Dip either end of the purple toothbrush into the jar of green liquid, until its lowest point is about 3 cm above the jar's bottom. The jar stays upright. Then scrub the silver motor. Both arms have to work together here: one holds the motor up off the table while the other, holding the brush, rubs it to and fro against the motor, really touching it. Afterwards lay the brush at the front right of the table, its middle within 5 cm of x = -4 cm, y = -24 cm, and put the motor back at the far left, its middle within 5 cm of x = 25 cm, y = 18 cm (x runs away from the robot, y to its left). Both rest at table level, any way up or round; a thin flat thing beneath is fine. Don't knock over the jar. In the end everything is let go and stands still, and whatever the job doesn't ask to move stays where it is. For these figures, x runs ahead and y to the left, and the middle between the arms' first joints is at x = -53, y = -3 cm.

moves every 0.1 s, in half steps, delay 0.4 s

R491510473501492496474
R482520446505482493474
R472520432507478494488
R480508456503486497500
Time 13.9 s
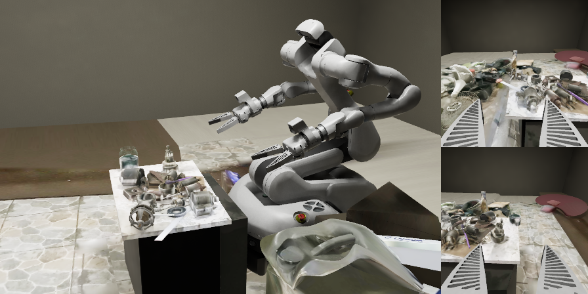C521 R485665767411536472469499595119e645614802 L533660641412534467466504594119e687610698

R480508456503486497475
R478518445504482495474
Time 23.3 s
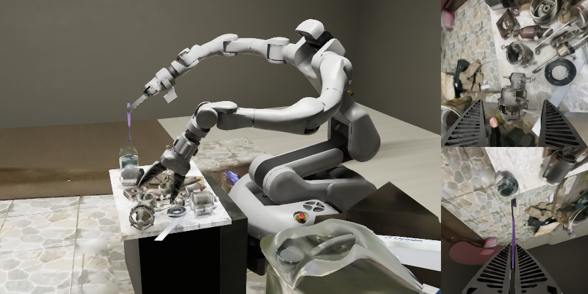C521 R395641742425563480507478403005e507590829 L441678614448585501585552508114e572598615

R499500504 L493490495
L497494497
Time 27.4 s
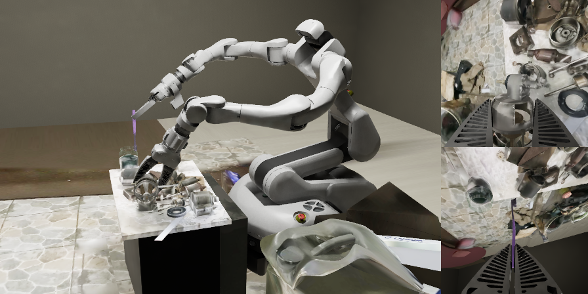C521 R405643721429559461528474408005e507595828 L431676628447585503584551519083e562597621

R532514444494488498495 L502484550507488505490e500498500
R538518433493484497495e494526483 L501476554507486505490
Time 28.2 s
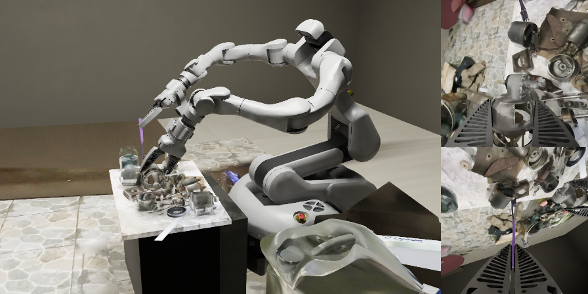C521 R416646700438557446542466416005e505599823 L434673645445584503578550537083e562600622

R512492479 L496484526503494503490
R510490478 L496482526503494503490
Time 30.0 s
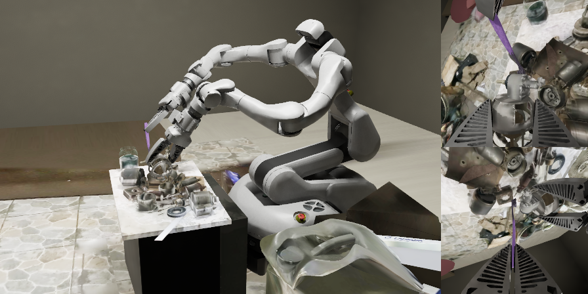C521 R424646686442557442546464418005e501601816 L436669662442582502570548552083e558605627

L498496499
hold
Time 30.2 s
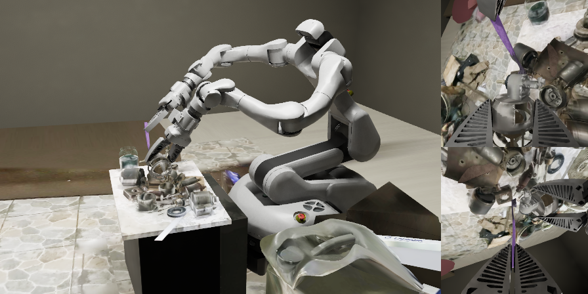C521 R424645686442557442546464419005e501601816 L435668662442581502570549552083e558605627

hold
hold
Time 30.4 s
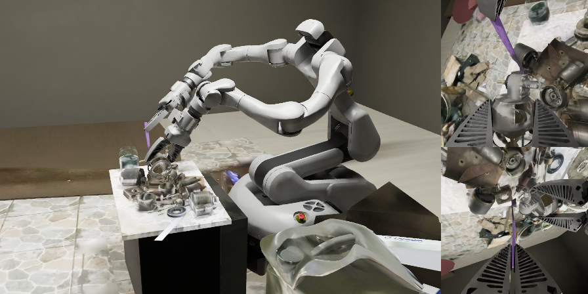C521 R424645686442557442546464419005e501601816 L435668662441581502570549552083e558605627

hold
R507496488500500500507
R514492475
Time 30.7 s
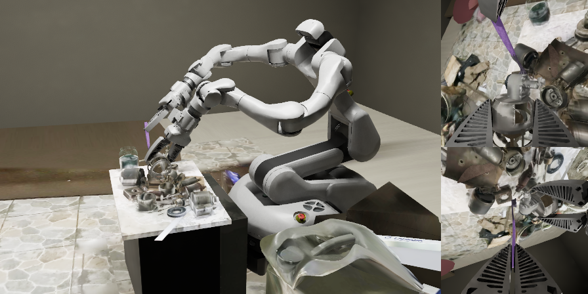C521 R424645686442557442546464419005e501601816 L435668661441581502570549552083e558605627

R517500468
R517512468
R511524476
R513532483 L501502503
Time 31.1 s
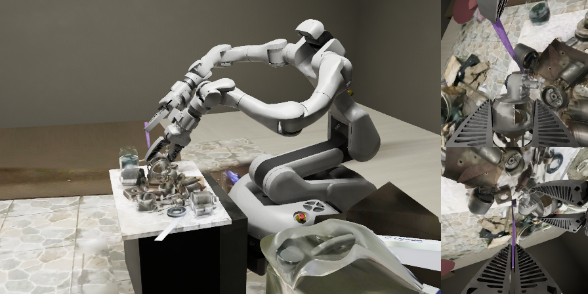C521 R425645685442557442545464418005e501601815 L435668661441581502569549552083e558605627

R507514494 L501502503
R504496501 L501502503
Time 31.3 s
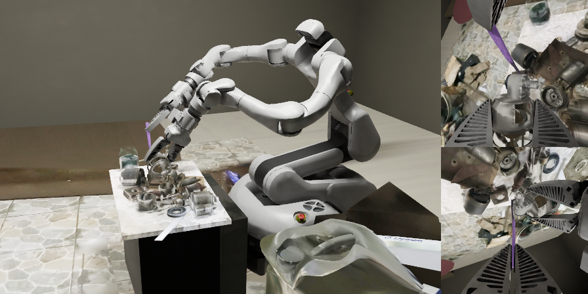C521 R426644682441557442545464419005e500601813 L435668661441581502569550552083e558605627

R499474508 L500502504
R495456513 L501502503
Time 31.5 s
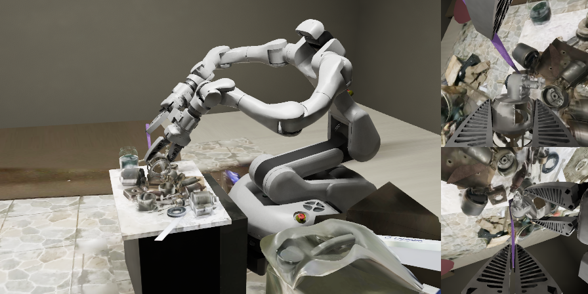C521 R427646680441556442545464418006e499602812 L435668661441581501569550552083e558605627

R496458511
R497468507
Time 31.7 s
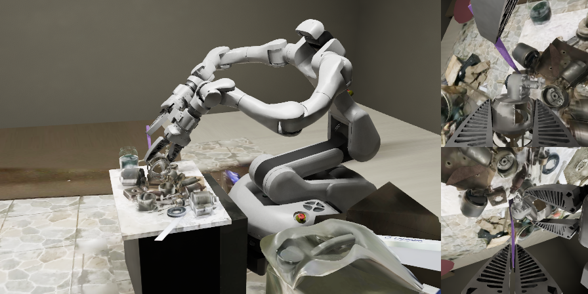C521 R427647680441557442545464418006e499602811 L435668661441581501569550553083e558605627

R502494501
R505514493
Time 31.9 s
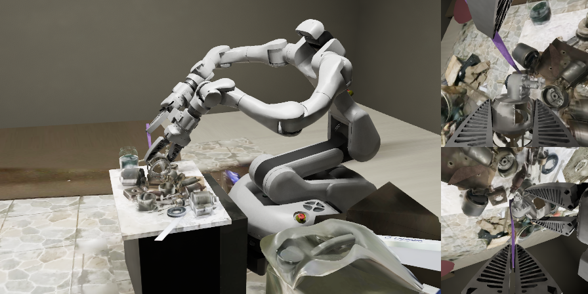C521 R426644681442557442545464418006e499601812 L435668661441581501569550552083e558605627

R509536486
R513552483
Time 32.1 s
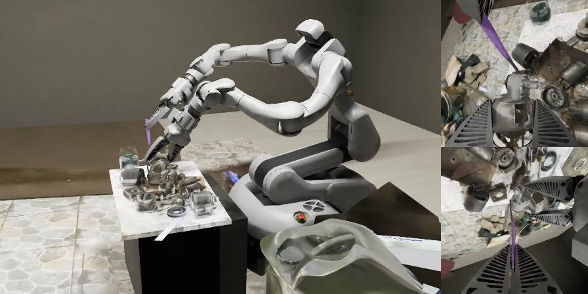C521 R426640682441557442545464418006e499599813 L435668661441581502569550552083e558605627

R513550483e505534487
R512540485e504530489
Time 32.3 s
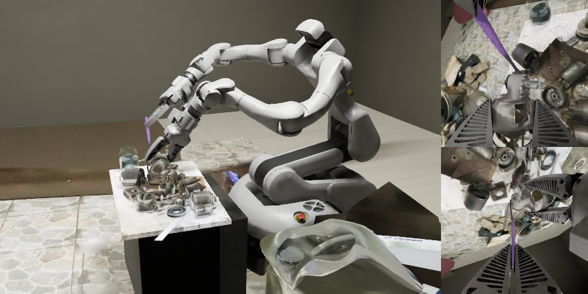C521 R426639682441557442545464418006e499599813 L435668661441581502569550552083e558605627

R511518493
R506494500
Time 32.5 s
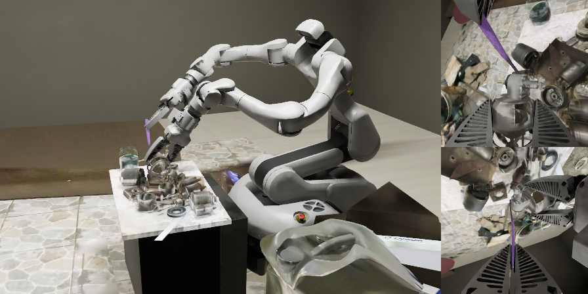C521 R426642681441556442545464418006e499600812 L435668661441581502569549552083e558605627

R499470508
R496454511
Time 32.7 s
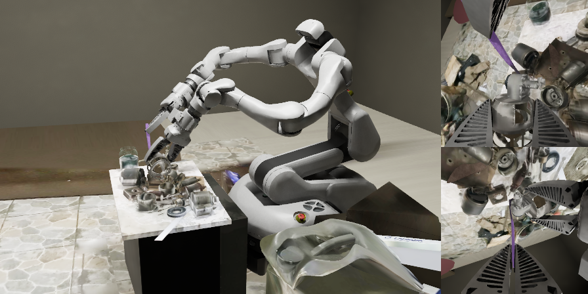C521 R426646680441556442545464418006e500603811 L435668661441581502569549552083e558605627

R496458509
R497468507
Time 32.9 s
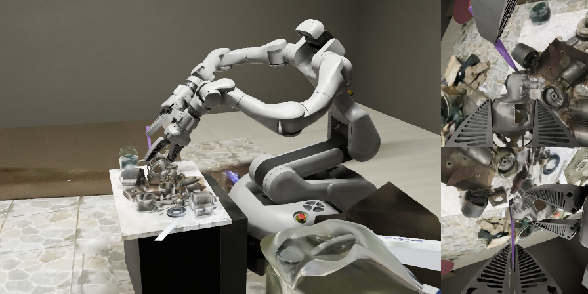C521 R427647680441557443545464418006e500604811 L435668661441581502569549552083e558605627

R502494501
R505514493
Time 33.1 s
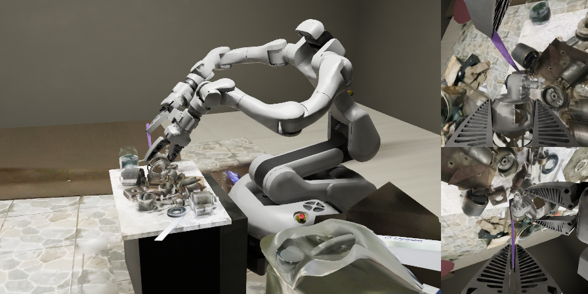C521 R426644681441557442545464418006e500602812 L435668661441581502569549552083e558605627

R509538486
R513554483
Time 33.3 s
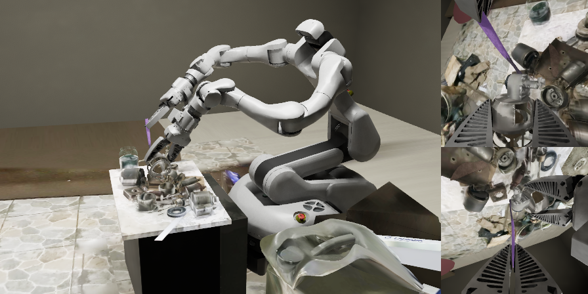C521 R426640682441557442545464418006e499601812 L435668661441581502569549552083e558605627

R515550484
R512540485e504528489
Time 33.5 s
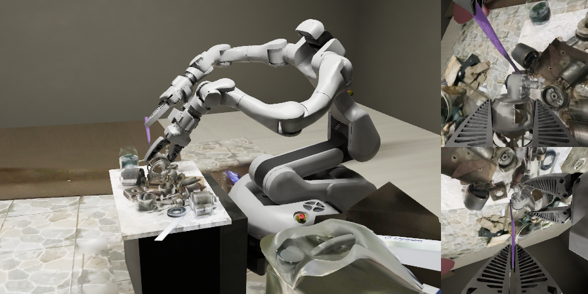C521 R425639682441557442545464418006e499600813 L435668661441581502569549552083e558605627

R507514492e503516493
R506496500
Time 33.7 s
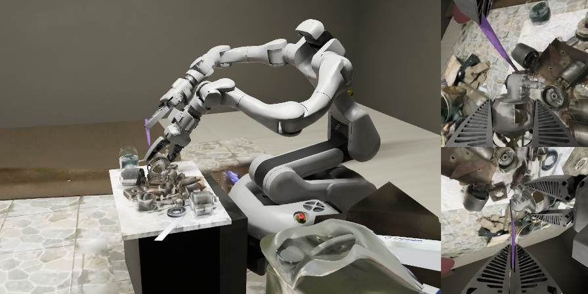C521 R426642681441556443545464418006e499602812 L435668661441581502569549552083e558605627

R502474507
R498458512
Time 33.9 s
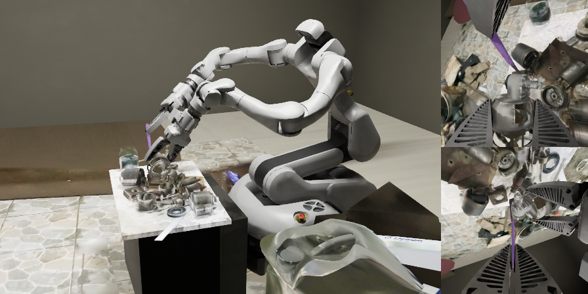C521 R426646680441556443545464418006e500604811 L435668661441581502569549552083e558605627

R496458509
R497468507
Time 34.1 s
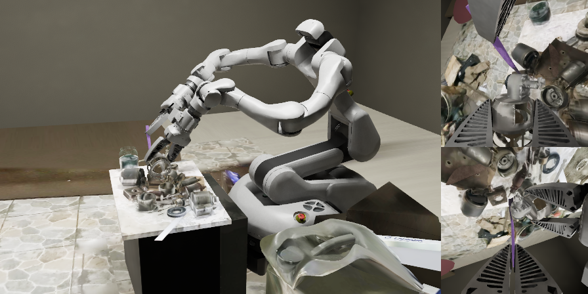C521 R427647680441557442545464418006e500605811 L435668661441581502569549552083e558605627

R500494500
R505514493
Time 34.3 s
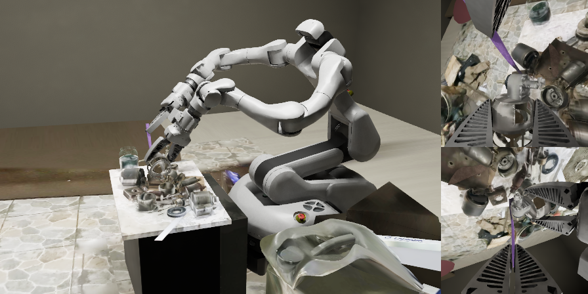C521 R426644681441557442545464418006e500604811 L435668661441581502569549552083e558605627

R509536486
R513554483
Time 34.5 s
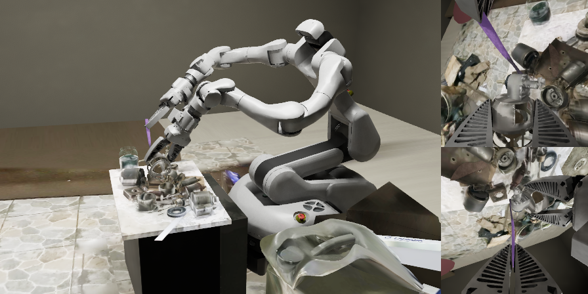C521 R426640682441557442545464418006e500602812 L435668661441581502569549552083e558605627

R513550483
R512540485
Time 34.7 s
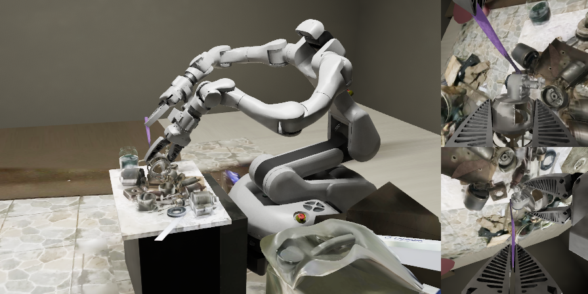C521 R426639682441557442545464418006e500602812 L435668661441581502569549552083e558605627

R509514493
R506494500
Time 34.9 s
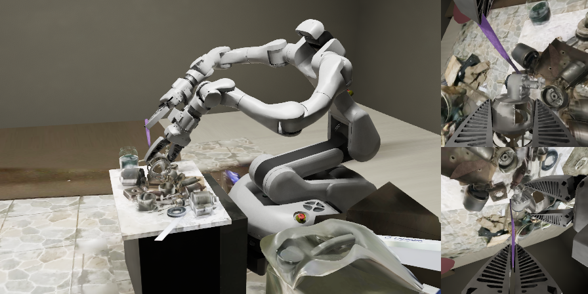C521 R426642681441556443545464418006e500603812 L435668661441581502569549552083e558605627

R502472507e499496502
R496454509e497490501
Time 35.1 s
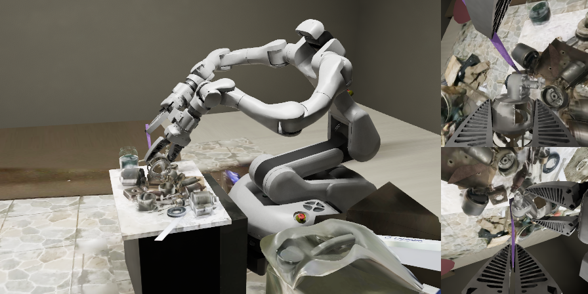C521 R426646680441557443545464418006e500605811 L435668661441581502569549552083e558605627

R501470509
R502478507
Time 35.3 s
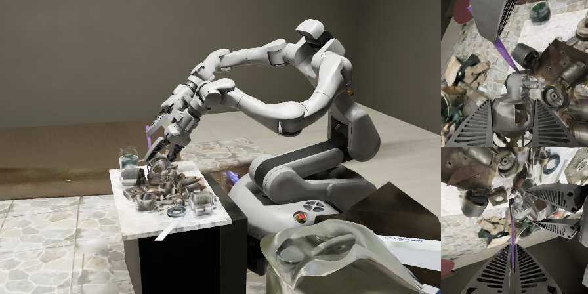C521 R427647680441557443545464418006e500605811 L435668661441581502569549552083e558605627

R500486504
R500494500
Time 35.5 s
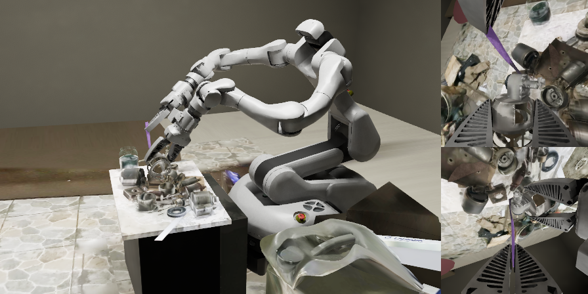C521 R426642681441556442545464418006e500604811 L435668661441581502569549552083e558605627

hold
hold
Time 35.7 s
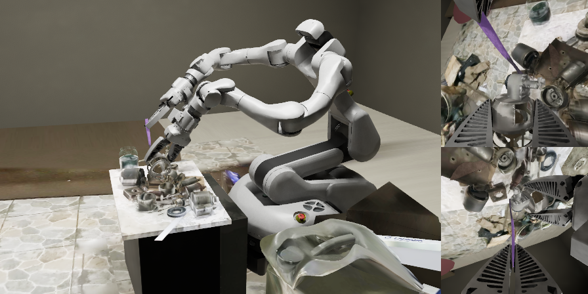C521 R426640682441557442545464418006e500604812 L435668661441581502569549552083e558605627

hold
hold
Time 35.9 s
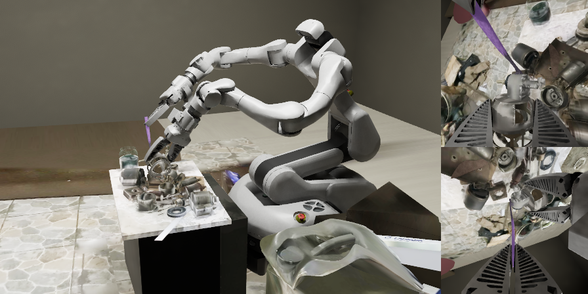C521 R426638682441557442545464418006e500603812 L435668661441581502569549552083e558605627

R498500529497506486490 L498504482497498497490
R492500559493516474495 L496508464495498496490
R485496552496514483495 L494502470
R489502551496516483496 L495504464494498498490
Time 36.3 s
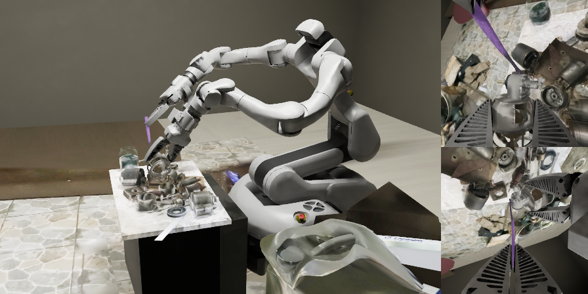C521 R426638682441557442545464418006e500603812 L435668661441581502569549552083e558605627

R500508562495522474496 L494508453491498496490
R506514569492526471496 L492508441491498496490
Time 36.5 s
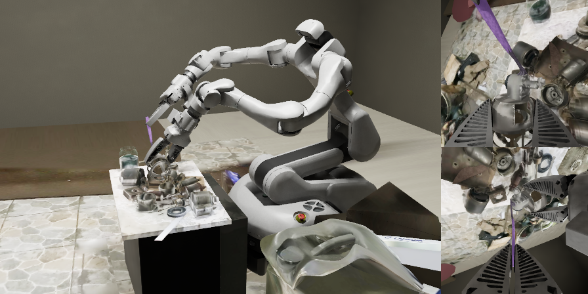C521 R427639685444560442540459418005e500602813 L435669659442582501570549552083e558605627

R515518561492524471496 L490504441491498496490
R520526561492524469496 L492508441491498496490
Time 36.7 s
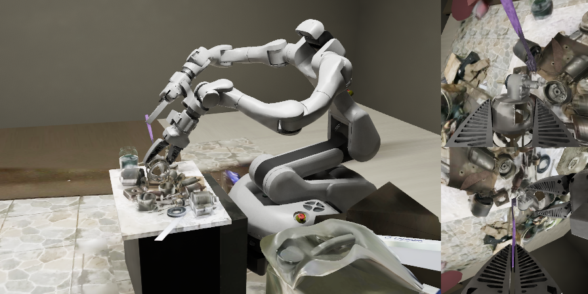C521 R426638690446562444534455417005e501601816 L434669657443582500570549552083e558604627

R522526562492524469496 L492506443491498496490
R522528562492524469496 L492506441491498496490
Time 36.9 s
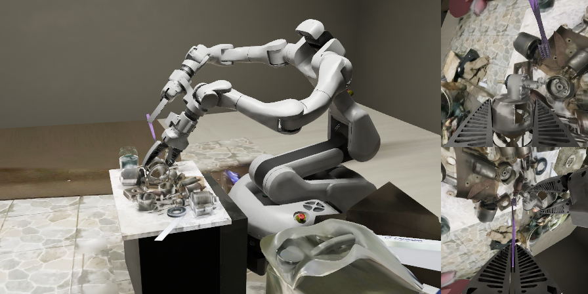C521 R427639695448566446523450416005e502600818 L434670653444583497571549551083e557602627

R523528562494526470496 L492506441491498496490
R523528562494526470496 L492506441491498496490
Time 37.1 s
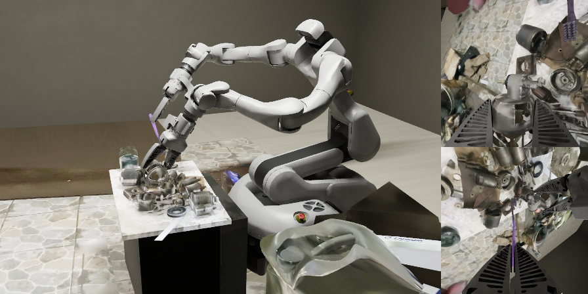C521 R429640701451570448511446417005e503599821 L433671648445584495571550549083e557601626

R524528560492524469496 L492506441491498495490
R522532562492524469496 L492506443491498495490
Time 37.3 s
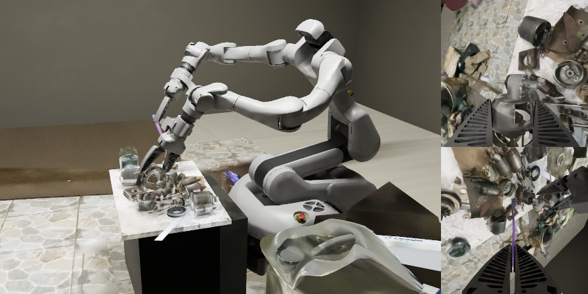C521 R432642706455574449498442418005e505599824 L433672643446584493572550548083e557600626

R520534561492526469496 L491504445491498496490
R521536557494526470496 L492508448491498496490
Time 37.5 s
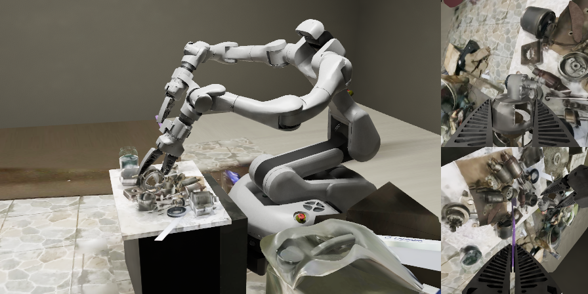C521 R435644711459577451485441421005e507599827 L432673638448585490573550547083e556599626

R521538557494524470496 L491510450491498496490
R524542556492524469496 L492512454491498496490
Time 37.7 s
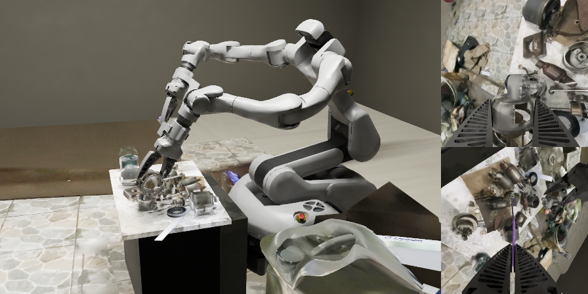C521 R438646716464580451472441424005e509598830 L431675633450585488573550546083e555597627

R521546557492526469496 L492514459493498497490e488484510
R520552555492526469496 L491516467
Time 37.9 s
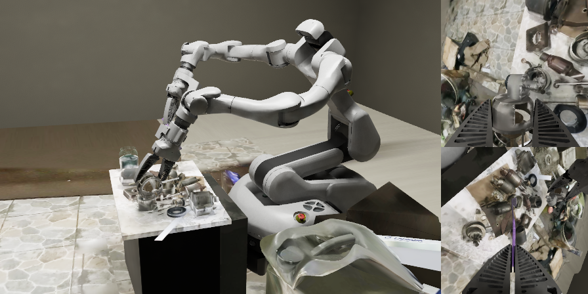C521 R440649721469582451460442429005e511598832 L431676628451586485574550545083e554596627

R522556555493524467496 L490510470
R524564554495524468496 L492516476
